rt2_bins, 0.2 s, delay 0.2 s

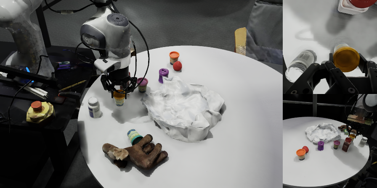R 397 -70 80, -3 0 -100, 98 17 -3, 51. Camera 701 -905 906, -18 71 -68, 97 25 0

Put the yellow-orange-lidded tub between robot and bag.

0 123 132 121 128 127 128 224
